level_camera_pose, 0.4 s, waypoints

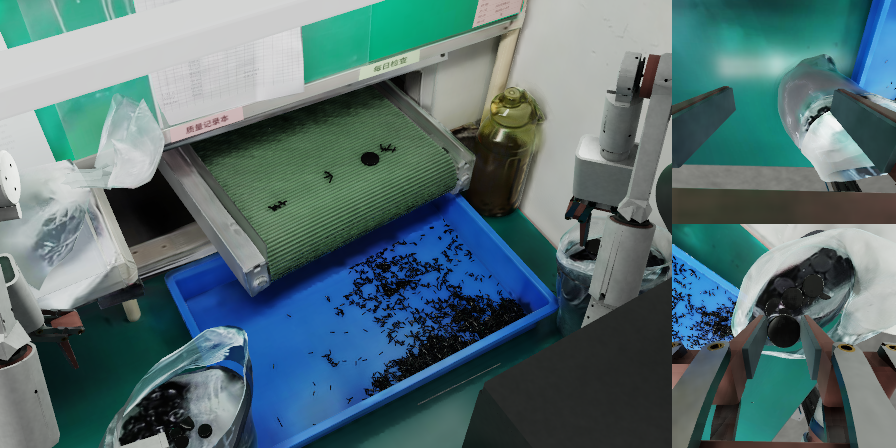R 378 761 646, 20 98 9, 89 -14 -44, 31. L -347 721 398, 1 100 1, 86 -2 51, 78. Camera 1014, 0 75 66, 100 0 0
R594690411520598509589486456031 L413680349501600501586498551078

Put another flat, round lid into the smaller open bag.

R603704416523597509589482458022
